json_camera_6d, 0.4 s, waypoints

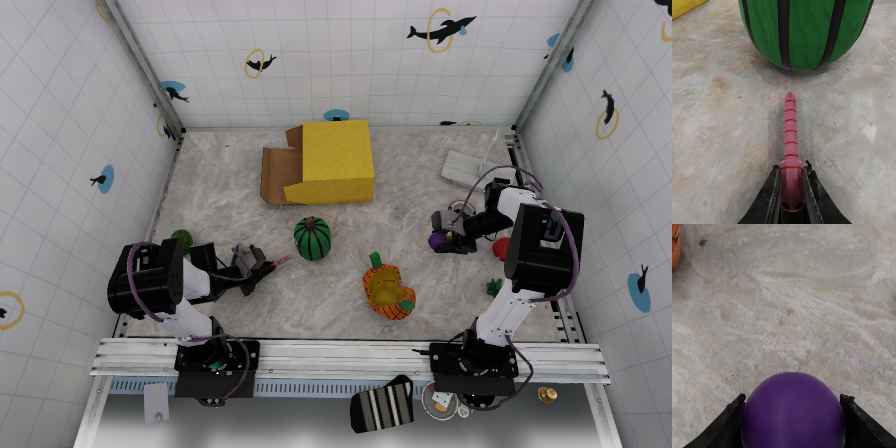R 273 45 987, -65 34 68, 2 -89 46, 49. L -182 117 1013, 78 -17 60, 51 73 -46, 12. Camera 946, -3 -50 -87
{"right": {"position": [0.273, 0.045, 0.987], "rotation": [-0.759, -0.310, -0.572, 0.016, -0.888, 0.459], "gripper": 0.049}, "left": {"position": [-0.182, 0.117, 1.013], "rotation": [0.356, -0.666, -0.655, 0.510, 0.726, -0.461], "gripper": 0.012}}

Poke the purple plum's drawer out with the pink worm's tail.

{"right": {"position": [0.273, 0.064, 1.006], "rotation": [-0.754, -0.329, -0.569, 0.008, -0.870, 0.493], "gripper": 0.046}, "left": {"position": [-0.182, 0.117, 1.013], "rotation": [0.357, -0.664, -0.657, 0.511, 0.727, -0.458], "gripper": 0.000}}
